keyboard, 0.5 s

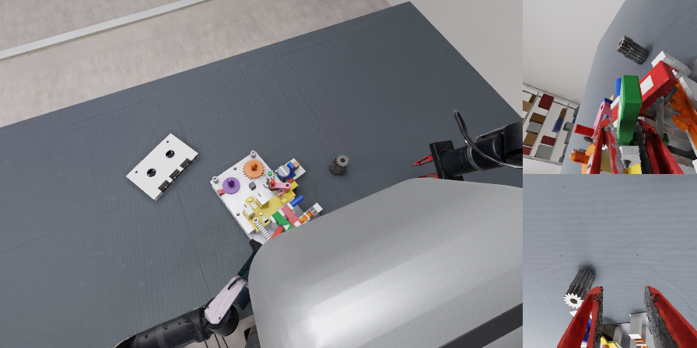R 402 597 252, -18 97 19, 18 22 -96, 26. L 49 650 106, 59 15 79, 30 87 -39, 14. Camera 773, 0 93 38, 100 0 0

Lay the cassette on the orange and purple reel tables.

R> d1 w1 L> a49 r19 s3 k6 q10 l6 z40
